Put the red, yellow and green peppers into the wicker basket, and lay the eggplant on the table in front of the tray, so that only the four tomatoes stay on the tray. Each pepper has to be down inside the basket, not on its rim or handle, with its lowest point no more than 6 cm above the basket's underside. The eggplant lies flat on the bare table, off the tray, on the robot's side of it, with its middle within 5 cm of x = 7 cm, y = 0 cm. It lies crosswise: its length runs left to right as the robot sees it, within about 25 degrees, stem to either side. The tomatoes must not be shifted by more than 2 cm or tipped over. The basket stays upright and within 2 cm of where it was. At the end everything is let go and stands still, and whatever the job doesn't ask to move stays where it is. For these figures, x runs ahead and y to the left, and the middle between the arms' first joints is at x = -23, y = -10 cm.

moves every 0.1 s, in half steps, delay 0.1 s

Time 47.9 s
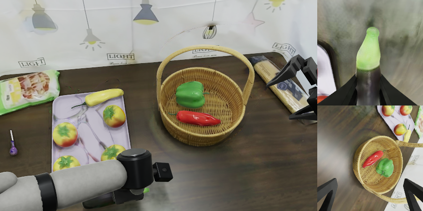C555 R566650354432573503440442555089e617574284 L478705318488599496526499403025e433612276

L508514502504494499490
L504512506
L503510509
L503510511
L506508513
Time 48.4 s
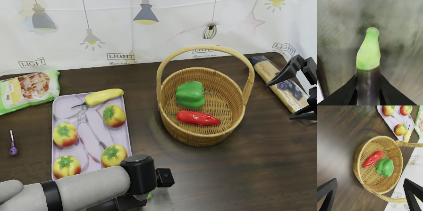C555 R566650354432573503440442555089e617574284 L478709316488599495529499404025e434617275

L506510513504500499490
L506510513
L506506514
L506500514506500500518
L505496516506500500518
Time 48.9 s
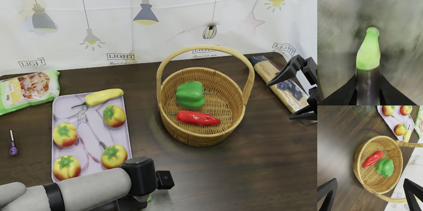C555 R566650354432573503440442555089e617574284 L479711316488599494530498405026e434618276

L506496514504502499516e504492508
L504496514e504492508
L503496516506502500500
L506498508
L503500503
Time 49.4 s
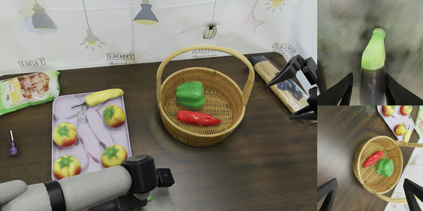C555 R566650354432573503440442555089e617574284 L479711318487599496530500405041e435618276

hold
hold
hold
hold
hold
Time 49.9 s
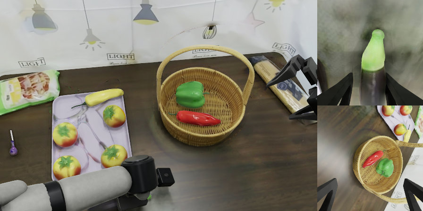C555 R566650354432573503440442555089e617574284 L479711318487599497530501405041e434617276

L501472503501500498500
L502446507499500496500
L490426530506500496500
L473422550509498497500
L469440557510498495500
L471460558510498495500
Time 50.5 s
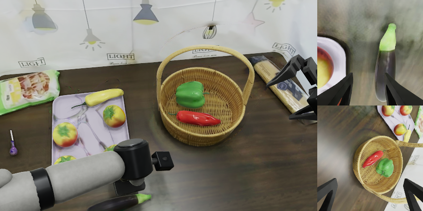C555 R566650354432573503440442555089e617574284 L478695327492600504529506404041e432609275

L469476557510498495500
L465482558513498494500
L461484563513498494500
L460486565513498494500
L461492561512500495500
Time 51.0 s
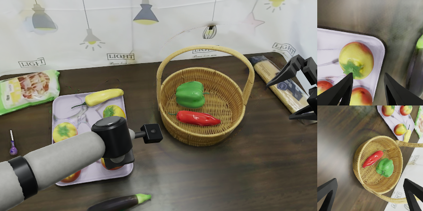C555 R566650354432573503440442555089e617574284 L472690343500599516529515406041e430605274

L465492562513500494500
L466496559511498493500
L464496560511498493500
L466498560511500493500
L466500560511500493500
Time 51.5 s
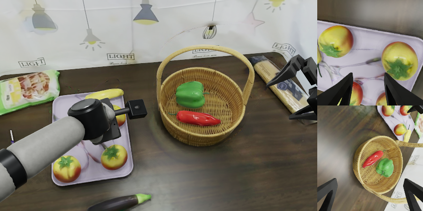C555 R566650354432573503440442555089e617574284 L464688360506596528530525408041e430606274

L470500562511500493506
L476500562511500493506
L476502562511500493506
L476504562509502492500
L474506561508502494500
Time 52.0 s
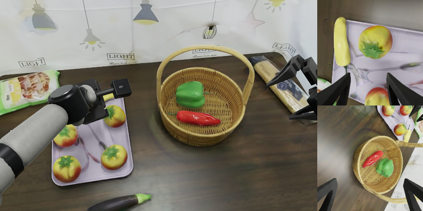C555 R566650354432573503440442555089e617574284 L457687377513591539532533411049e432611277

L477506560508500494500
L489508534504500495500
L496514526503502497500
L493520529503500497500
L492520531
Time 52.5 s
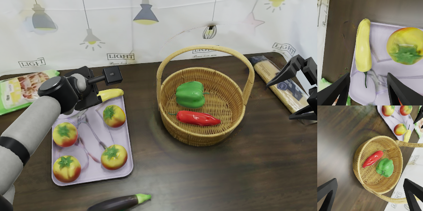C555 R566650354432573503440442555089e617574284 L453688389516588545534538414049e436615282

L495516522501500498500
L502516513
L503518509
L502520507
L501516504
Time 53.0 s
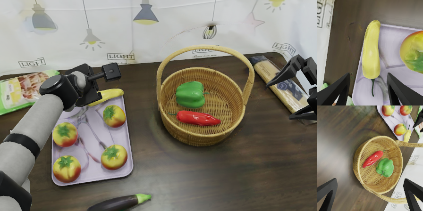C555 R566650354432573503440442555089e617574284 L453692393517587546534539414049e441618286

L501512503
L499512502
L499512504
L499514504
L500510500
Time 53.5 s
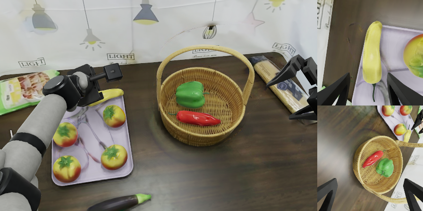C555 R566650354432573503440442555089e617574284 L454694395517587547534539415049e443619288

L501508496
L497506497
L497504497
L497504495
L497502497
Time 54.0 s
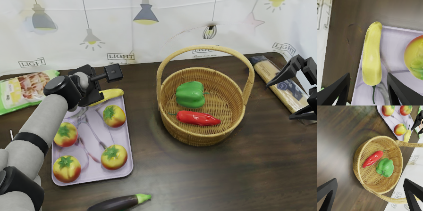C555 R566650354432573503440442555089e617574284 L454694395517587546534539414049e444620288

L497504497
hold
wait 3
L499520508
L501538517499498497500
L512550521
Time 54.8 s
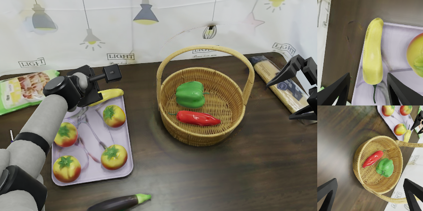C555 R566650354432573503440442555089e617574284 L451698396516588546535538415049e447621290

L528548524
L532538523
L532530519
L528524511
L522522503
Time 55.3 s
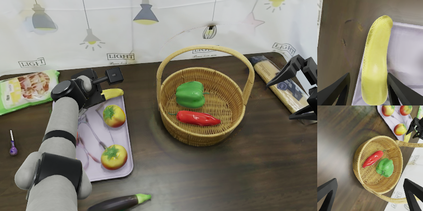C555 R566650354432573503440442555089e617574284 L453708400516588545536537414049e459626297

L517514499499502497460
L513500504501500498460
L509496505503500499465
L506494506503502499468
L503496503500500500468
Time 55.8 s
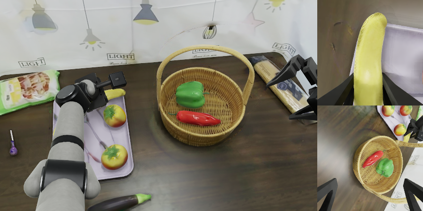C555 R566650354432573503440442555089e617574284 L455709400517588544536536414033e460628297

L503496503500500500468
L506486500504502501490
L503474499506500500490
L487448500506498502490
L472434495503494503490
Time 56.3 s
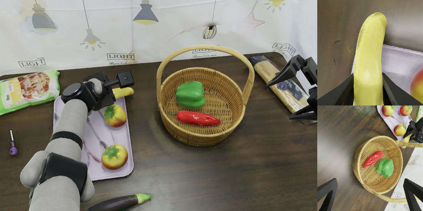C555 R566650354432573503440442555089e617574284 L461705400521587545534537413033e457624296

L477428493501494504490
L495420496
L494450500
L489480503
L487500500
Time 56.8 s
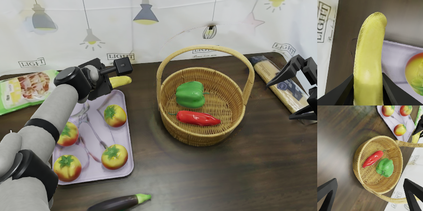C555 R566650354432573503440442555089e617574284 L460692399519587546534538414033e449615293

L490502499
L490500499
L491500501
L494500500
hold
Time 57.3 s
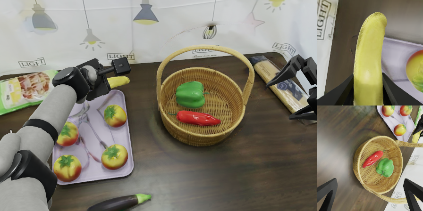C555 R566650354432573503440442555089e617574284 L459692398518587546534538414033e448615292

hold
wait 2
L515492480497508501490
L531482457497516503490
L536476446496520505490
L529468450500520506490
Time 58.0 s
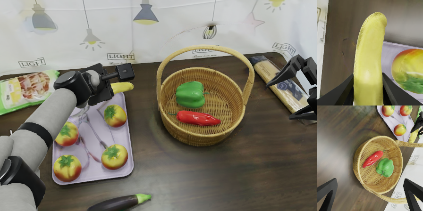C555 R566650354432573503440442555089e617574284 L465691391521588542527536411033e443613288

L529470450500520506490
L532476447498520506490
L539476452498518508490
L544476453499516508490
L553478458499514508490
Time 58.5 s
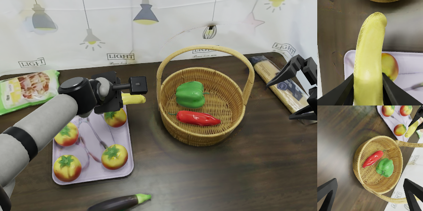C555 R566650354432573503440442555089e617574284 L474685379522590537510536407033e437606283

L555484461497514510490
L557486468497512510490
L564486470497510510490
L571488475496508511490
L583488478494510511490
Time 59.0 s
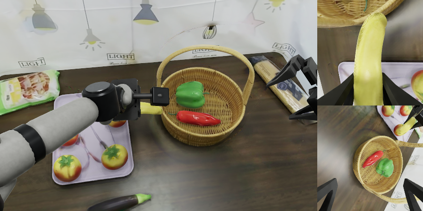C555 R566650354432573503440442555089e617574284 L486683371516593534500534406033e439602284

L583488489493508510490
L582492495491504510490
L583496504491504508490
L579502509489502509490
L576508512485502508490
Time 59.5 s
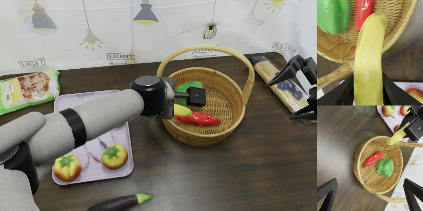C555 R566650354432573503440442555089e617574284 L507682370509596525497526403033e453602294

L579510515484506505490
L578516512481510500490
L577522510478512497490
L572536504478514495490
L565540500481514494490
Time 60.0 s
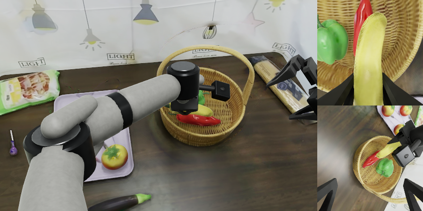C555 R566650354432573503440442555089e617574284 L520687374509599510491511401033e467605301

L545528496487512496490
L531526495490508497490
L522530497492506498490
L520532496494506498490
L519526493494506498490
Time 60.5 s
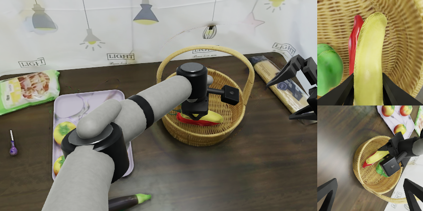C555 R566650354432573503440442555089e617574284 L526696374512599502487503401033e477610303

L518514497496506499490
L513510498
L511510497
L509510497
L507510498
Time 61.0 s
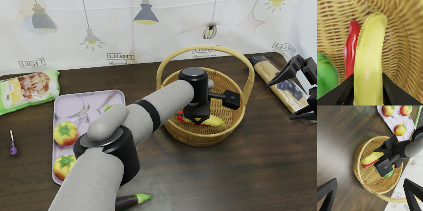C555 R566650354432573503440442555089e617574284 L528699373512599500486502401033e480612303

L509508499
L509508499
L509506499
L508502501499504497514
L506498502501504498510
